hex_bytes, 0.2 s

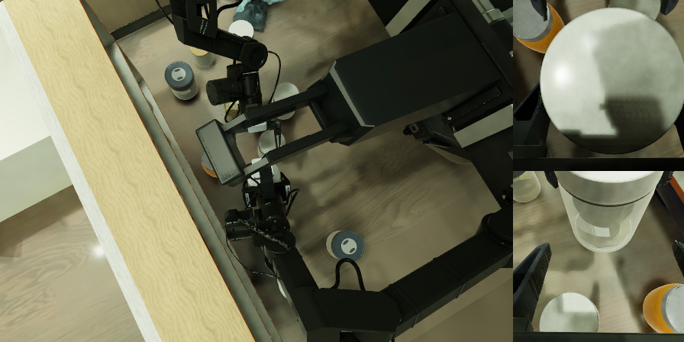R 2 821 196, 13 51 -85, -99 0 -15, 100. L 18 808 125, -10 78 62, 98 -1 17, 82. Camera 1055, 0 98 18, 100 0 0

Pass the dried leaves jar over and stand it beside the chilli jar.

7FB7FF7FC80080080000080B8017FE7FE80F8126B5
